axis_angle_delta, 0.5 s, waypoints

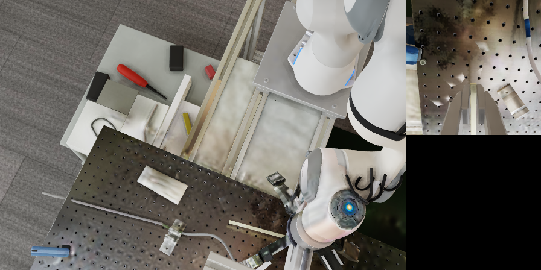R -85 450 437, 9 10 -99, -15 99 8, 7. Camera 67 625 1659, 12 -25 -96, -91 -42 0

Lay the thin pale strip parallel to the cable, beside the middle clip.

position: -3.0 3.0 -5.1; rotation: 0.23 -0.55 -0.80 7.4; gripper: 0.0
